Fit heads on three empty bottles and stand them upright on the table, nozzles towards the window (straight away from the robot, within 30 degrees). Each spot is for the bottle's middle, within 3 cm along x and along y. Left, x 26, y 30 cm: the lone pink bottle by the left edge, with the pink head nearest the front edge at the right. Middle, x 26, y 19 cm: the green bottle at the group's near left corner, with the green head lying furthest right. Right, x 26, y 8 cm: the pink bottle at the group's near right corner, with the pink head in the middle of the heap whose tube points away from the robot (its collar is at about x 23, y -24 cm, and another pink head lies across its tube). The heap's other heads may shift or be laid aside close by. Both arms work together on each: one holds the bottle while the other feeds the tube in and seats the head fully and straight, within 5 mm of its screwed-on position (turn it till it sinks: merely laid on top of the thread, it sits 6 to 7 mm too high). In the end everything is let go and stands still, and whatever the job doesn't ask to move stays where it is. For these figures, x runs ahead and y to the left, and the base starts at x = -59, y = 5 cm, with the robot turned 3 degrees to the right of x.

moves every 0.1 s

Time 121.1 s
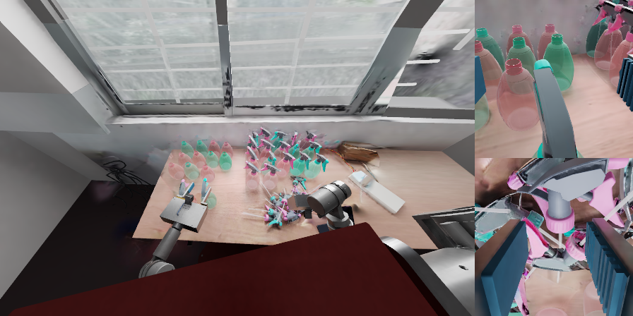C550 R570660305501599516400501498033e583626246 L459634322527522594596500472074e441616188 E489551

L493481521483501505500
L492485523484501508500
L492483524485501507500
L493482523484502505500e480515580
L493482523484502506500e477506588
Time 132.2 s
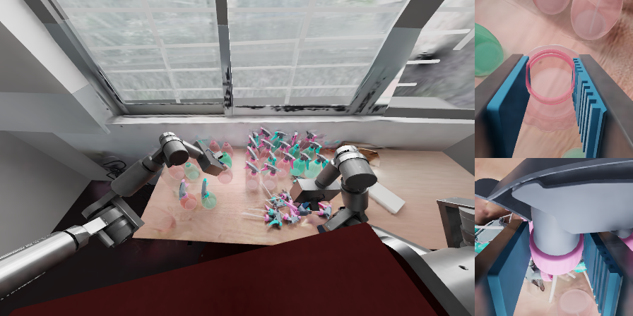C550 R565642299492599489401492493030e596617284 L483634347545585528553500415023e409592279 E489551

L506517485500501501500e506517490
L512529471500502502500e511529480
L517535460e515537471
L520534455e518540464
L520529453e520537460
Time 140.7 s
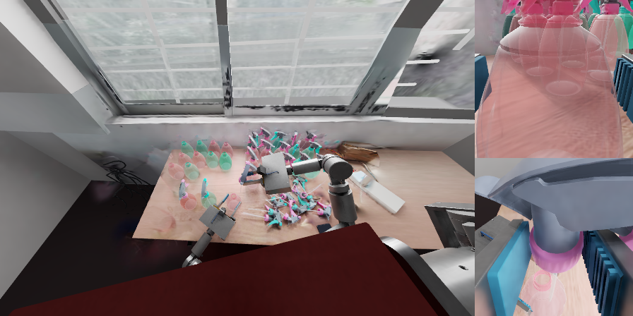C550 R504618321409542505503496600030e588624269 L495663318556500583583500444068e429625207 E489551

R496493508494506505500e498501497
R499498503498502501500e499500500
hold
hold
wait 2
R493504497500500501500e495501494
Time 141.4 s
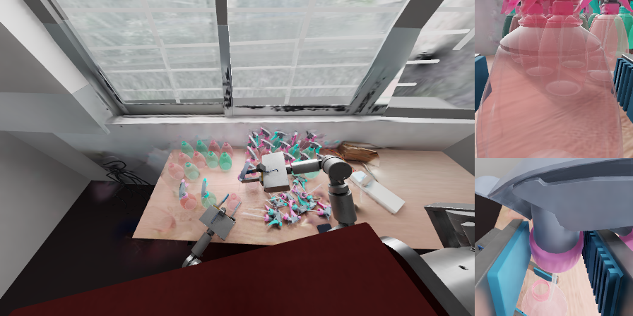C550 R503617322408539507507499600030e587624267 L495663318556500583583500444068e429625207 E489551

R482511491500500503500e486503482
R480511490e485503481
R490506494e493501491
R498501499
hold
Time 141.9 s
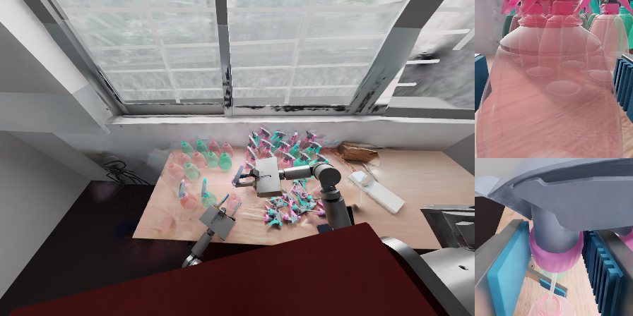C550 R497620319407537507507500600030e583625262 L495663318556500583583500444068e429625207 E489551

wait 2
R500502500
R500503500500500501500
R500503500
R501504499e510500501
R501503500e512500502
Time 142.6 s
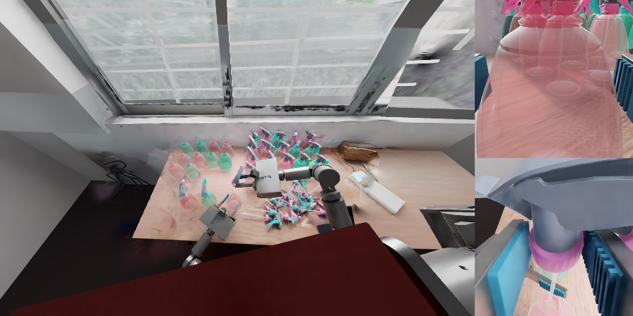C550 R497622320407536507507500600030e584625261 L495663318556500583583500444068e429625207 E489551

R500504500
R500504500
R500503500
R500503500
R500503500
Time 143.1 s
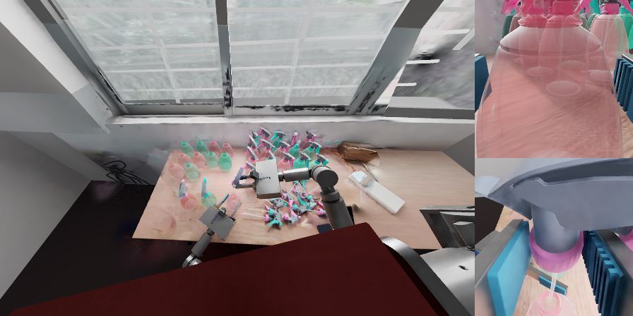C550 R497623319407536507507500600030e586626261 L495663318556500583583500444068e429625207 E489551

R500503500e507500502
R500504500e508500502
R500504500
R500503500
R500503500
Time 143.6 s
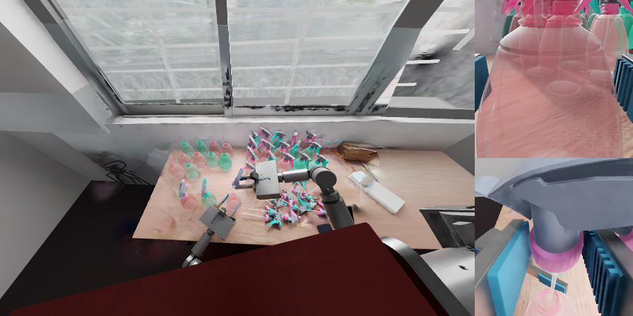C550 R497625320407536507507500600030e588626261 L495663318556500583583500444068e429625207 E489551

hold
hold
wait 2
R498505500499499498500e503499504
R492519499499499494500e509498509
R488535498499500489500e515496512
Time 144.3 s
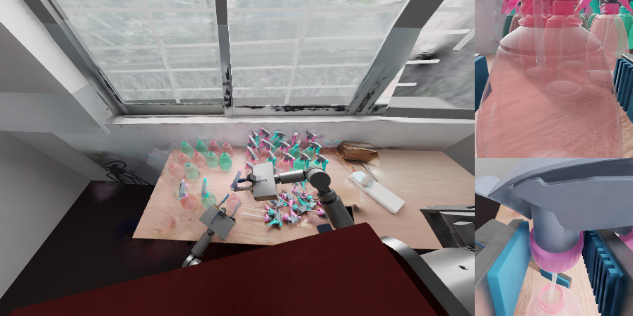C550 R495632319409542505506501600030e590625262 L495663318556500583583500444068e429625207 E489551

R490545497499500486500e518495515
R495544497500500487500e516495514
R499530498501500491500e511496508
R500511500501500497500e505498503
hold
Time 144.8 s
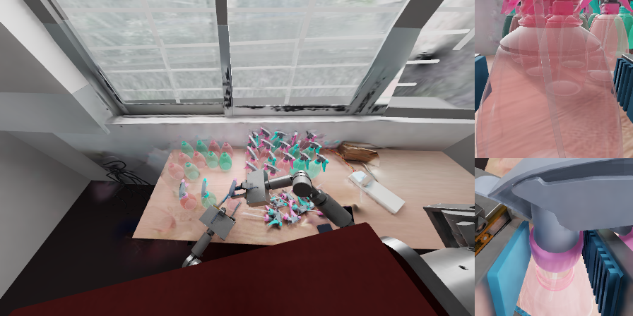C550 R493647318417556505507500600030e596623267 L495663318556500583583500444068e429625207 E489551

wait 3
R501501499
R502503499
R502503499
R502503499
R502503499
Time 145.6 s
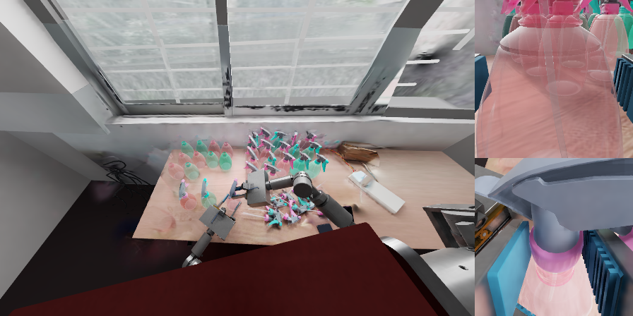C550 R493648318417556506507500600030e597623267 L495663318556500583583500444068e429625207 E489551

R502503500
R502503500
R501503499
R501504499
R501503500
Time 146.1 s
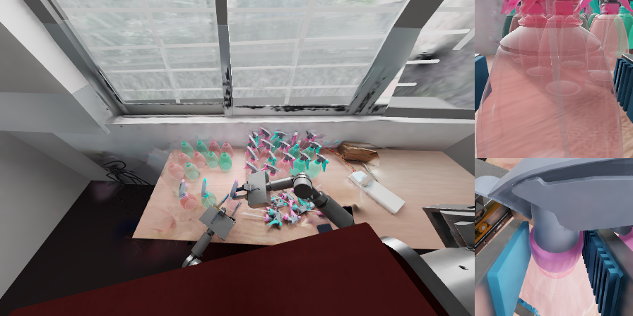C550 R494649317417556506507500600030e598623266 L495663318556500583583500444068e429625207 E489551

R500503500
R500504500
R500504500
R500503500
R500503500
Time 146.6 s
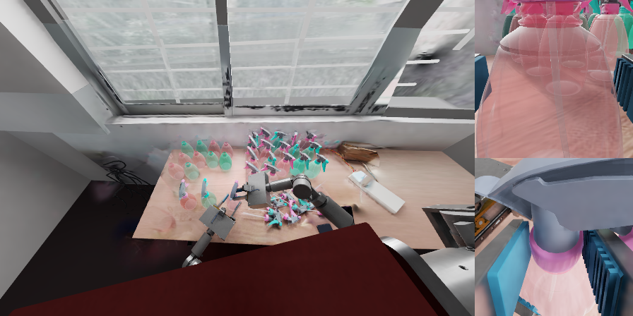C550 R494651317417556506507500600030e598624265 L495663318556500583583500444068e429625207 E489551

R500504500
R500504500
R500503500
R500503500
R500504500
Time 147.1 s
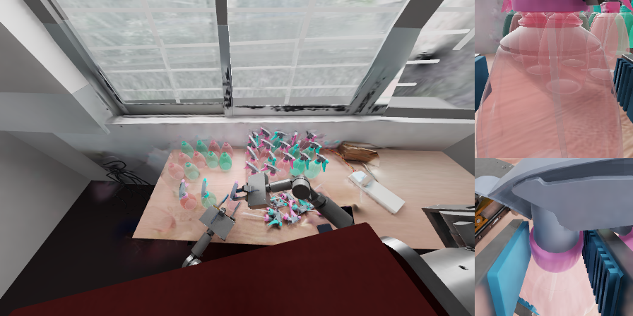C550 R494652317417555506507500600030e598624265 L495663318556501583583499444068e429625207 E489551

R500504500
R500500500
R500500500
hold
R501500500
R501499500
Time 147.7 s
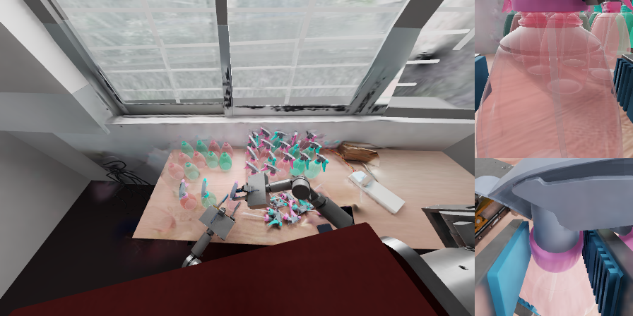C550 R494652317417555506507500600030e598624265 L494663318556501583583500444068e429625207 E489551

hold
hold
hold
R501500500500500500514
hold
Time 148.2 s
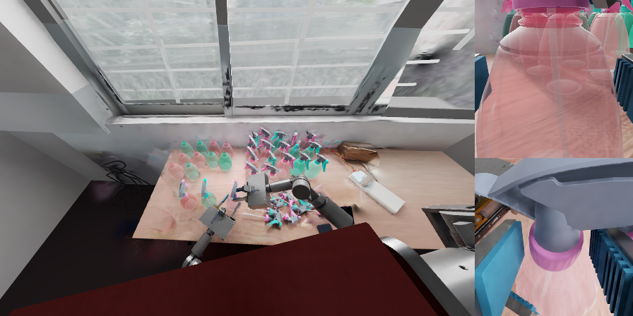C550 R494653317417555506507500600041e598624265 L495663318556500583583500444068e429625207 E489551

R505497499500500500495
R510495499500500500490
R512494499
R513494499
R513494499
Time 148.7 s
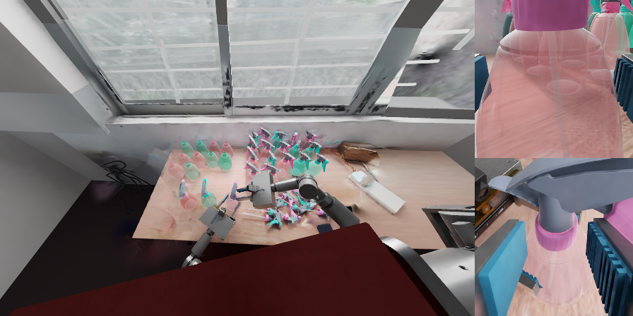C550 R500650317417555506507500600034e602623265 L495663318556500583583500444068e429625207 E489551

R510495499
R507479500499500496500
R507462500499500491500
R507456501501500489500
R506457500500500489500
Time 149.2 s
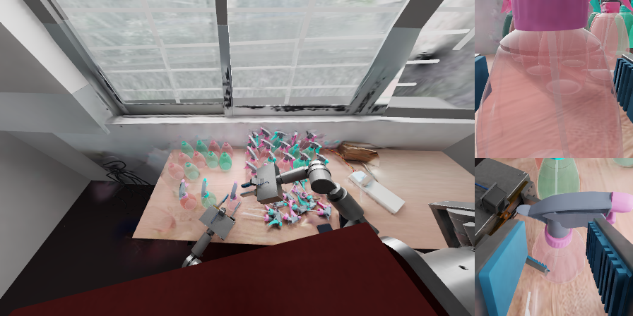C550 R505635316425566505508502600034e599620275 L495663318556500583583500444068e429625207 E489551

R506456501500499489500e454489537
R506456501501499489500e417490523
R501474499515484494506
R498492498528468498506
R501500500531466497500e516496510
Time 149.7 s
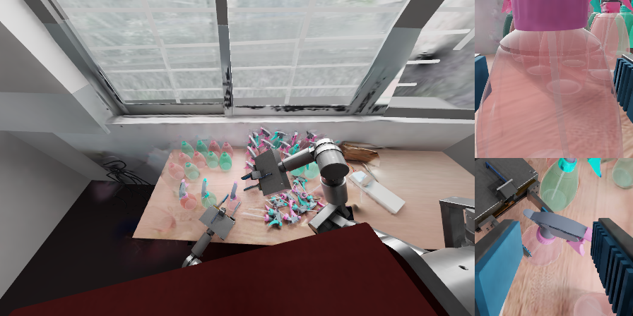C550 R506622316434575504476473593040e583616287 L495663318556500583583500444068e429625207 E489551

R501500501532465497500e516495509
R500500500531465498500
R501500500531465498500
R500500500531465498500
R501500500531466498500
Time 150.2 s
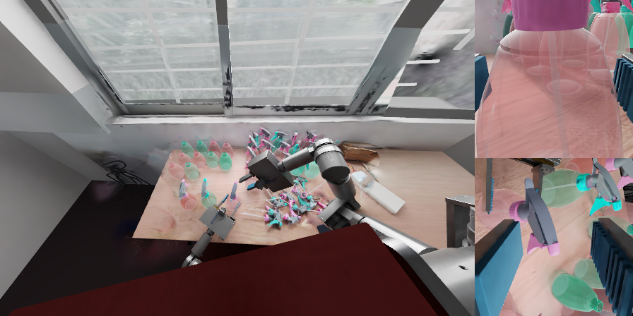C550 R506622316434575504429435527040e593612293 L495663318556500583583500444068e429625207 E489551

R501500500531466498500
R501500501531465498500
R500500500531465498500
R500500500531465498500
R501500500531465498500
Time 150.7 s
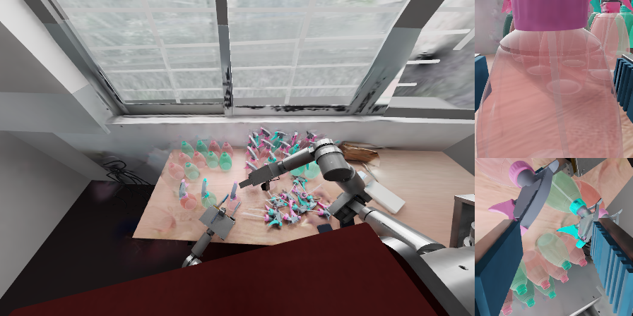C550 R506621316434575504439449439040e601607297 L495663318556500583583500444068e429625207 E489551

R501500500532466498500
R500500500532466498500
R500500500531465498500
R501500500531465498500
R501500500531466498500
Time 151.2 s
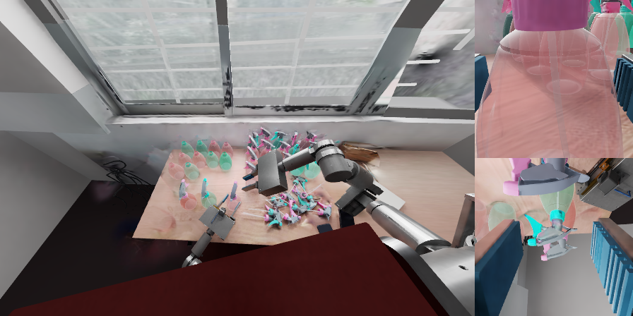C550 R506621316433575505498505400040e607602301 L495663318556500583583500444068e429625207 E489551

R501500500531466498500
R500500500531465497500
R500500500517481498500
R500499500503497500500e499503498
Re498504497
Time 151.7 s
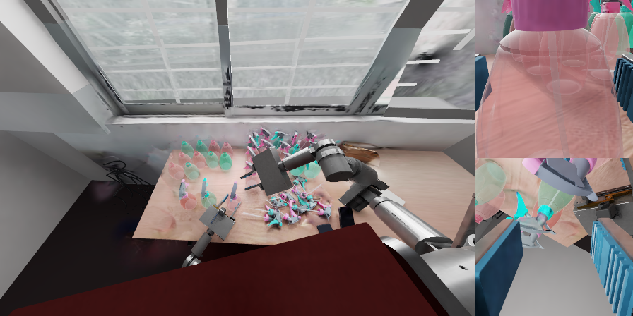C550 R506621317434575505534537413040e609598303 L495663318556500583583500444068e429625207 E489551

hold
hold
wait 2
R499502502501499499500e497501501
R495506506504495496500e485500505
R489510509507490492500e470499510
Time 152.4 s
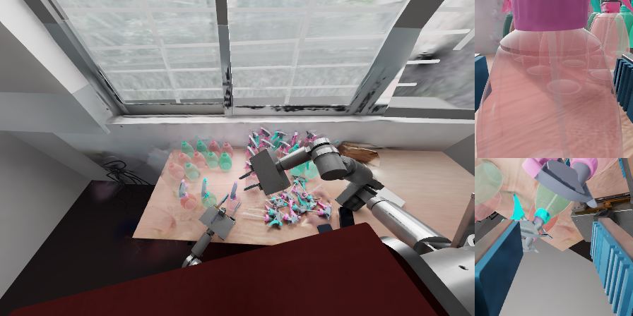C550 R505623318437577504541538417040e604598304 L495663318556500583583500444068e429625207 E489551

R485514511509486487500e457497512
R482514508511483484500e447494512
R482512504512479482500e442491509
R484510500511477481500e440488505
R487506496509477480500e442485500
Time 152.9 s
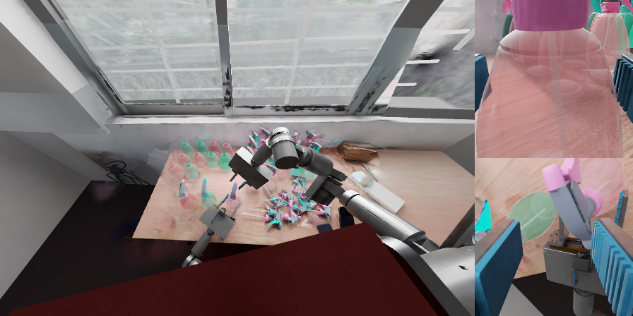C550 R497630321464593503579532448040e577594309 L495663318556500583583500444068e429625207 E489551

R491502491508477480500e446483497
R495498490506480483500e456485494
R497496492504485487500e467488493
R498497494502491493500e481493495
R499499497501497498500e494498498
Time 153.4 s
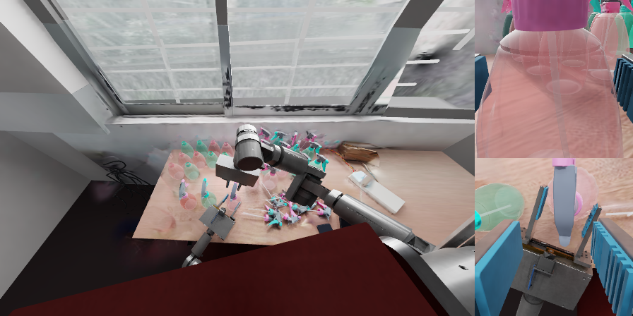C550 R494630317486599504596514476040e557588307 L495663318556500583583500444068e429625207 E489551

hold
hold
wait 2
R499510499499500497500e498498500
R498533498497501492500e494496498
R499548499496502489500e491496497
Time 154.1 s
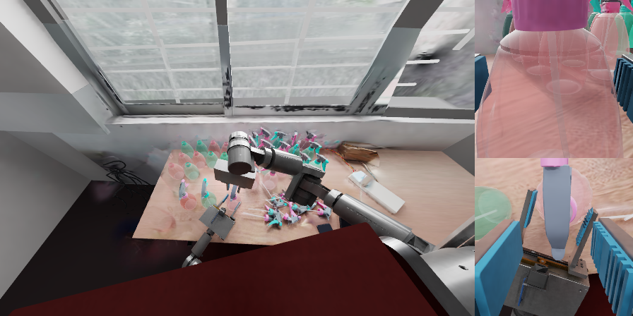C550 R495639317495600502596505474040e556587307 L495663318556500583583500444068e429625207 E489551

R502539502497502491500e492497497
R501516501499501497500e497499499
R500502500
hold
hold
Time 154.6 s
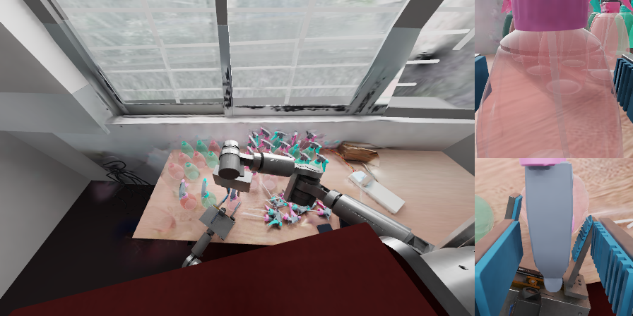C550 R495646318500600500596500473040e554586306 L495663318556500583583500444068e429625207 E489551

hold
R500500500500500500494
R500500500500500500494
R500500500500522500488
R500500500500543500488
R500500499499547500494
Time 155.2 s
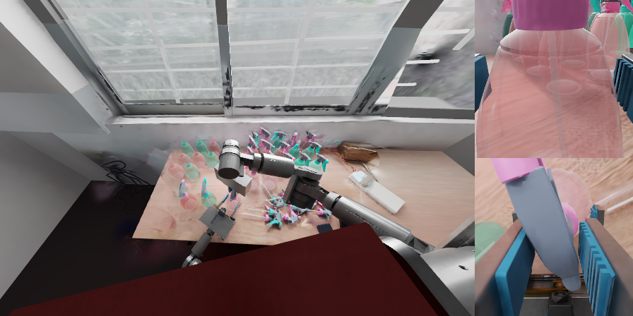C550 R495646318500600500576500435025e554588304 L495663318556500583583500444068e429625207 E489551

R500500499499547500500
R500500500500547500500
R500500500500547500500
R500500499500547500500
R499500500500548500500
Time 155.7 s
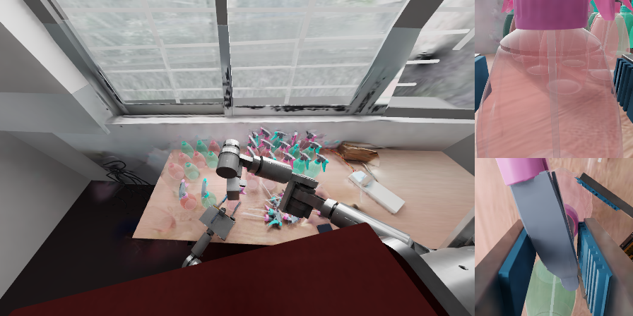C550 R495646318500600500493500400025e551592300 L495663318556500583583499444068e429625207 E489551

R499501500500548500500
R500500500500500500500
R500500500500500500500
R501500501500516500500
R500500500500505500500
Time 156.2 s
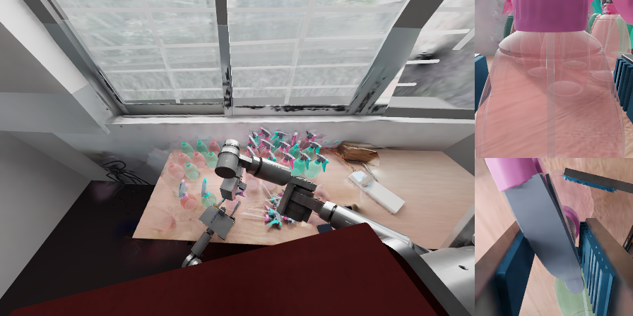C550 R495646318500600499468500405026e550593298 L494663319556500583583500444068e429625207 E489551

hold
hold
R500500501501478500504 L500500500500500500514
R500500501501454500500 L500500500500500500508
R500500500500471500488 L500500500
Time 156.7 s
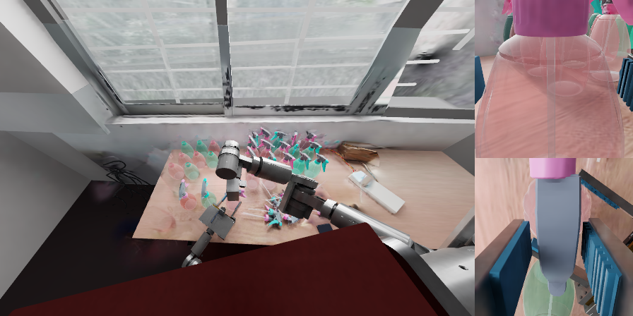C550 R495646317500600500504500400025e551592300 L494663319556500583583500444074e429625207 E489551

R500500500500495500488 L500499500
R500499500500500500489e503495506
R500499500500500500490e504494507
R501497500500499500490 L500497500e492502500
R500494500500499500494 L500495500e491502498
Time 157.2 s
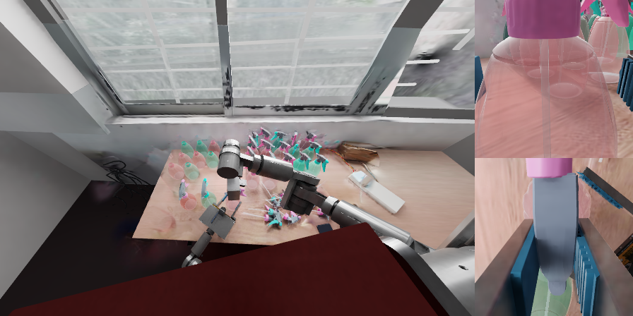C550 R495645318500600500506500400018e553590302 L495661318556500583583501444074e428626207 E489551

R500496500500478500494 L501497499
R500499500500457500494
R500500500500453500504
R501500500500453500500
R501500500500454500500
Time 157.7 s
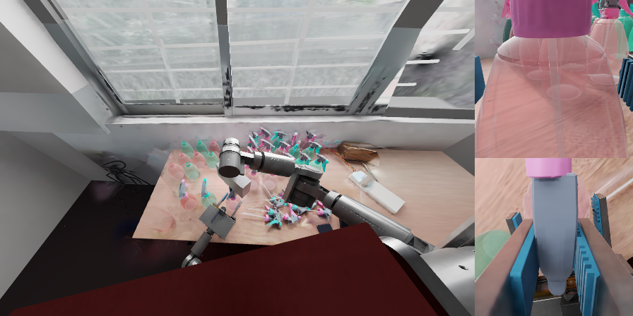C550 R495644317500600499576500435018e554586306 L495661318556500583583500444074e427626207 E489551

R501500500501454500500 Le494502502
R501500500501453500500 Le493502502
R501500500500453500500
R501500500500475500500e500499500
R501500500500496499500e498503497
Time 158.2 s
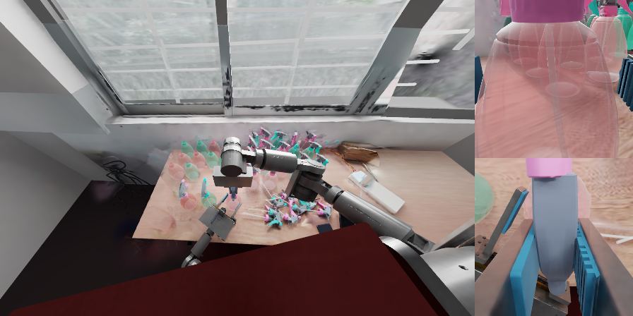C550 R495644318499600500600501498018e556584308 L495661318556500583583500444074e426626207 E489551

hold
hold
hold
hold
hold
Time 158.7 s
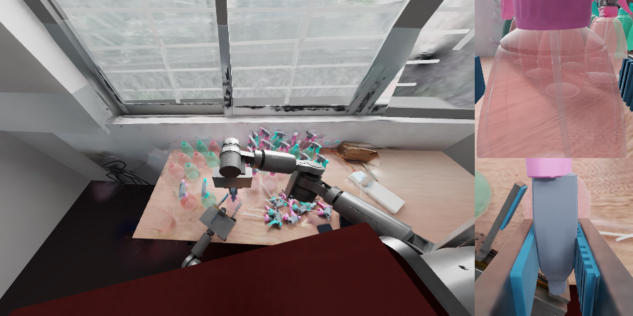C550 R495644318500600500600500499018e555584308 L495661318556500583583500444074e425626205 E489551

hold
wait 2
L489487485
L479474469
L477473462
L476473462
